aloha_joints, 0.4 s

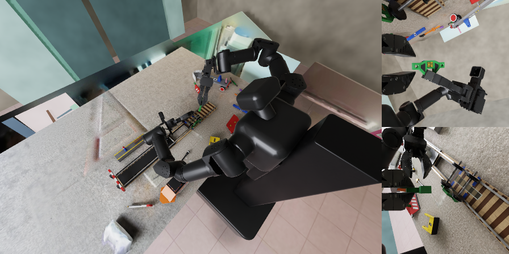R joints -96 -50 94 -108 143 -11 -66, 377 -31 233, -28 56 -78, -77 -61 -17, 8. L joints -38 34 -35 -75 61 65 -81, 394 47 182, -28 -95 15, -37 25 90, 30. Camera -38 468 996, 38 -36 -85, -70 -71 -1
[-0.655, 0.599, -0.606, -1.310, 1.063, 1.131, -1.421, 0.28, -1.676, -0.873, 1.635, -1.881, 2.497, -0.191, -1.150, 0.07]

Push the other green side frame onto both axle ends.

[-0.669, 0.617, -0.622, -1.288, 1.046, 1.120, -1.457, 0.28, -1.445, -0.912, 1.611, -1.607, 2.307, -0.007, -0.992, 0.00]
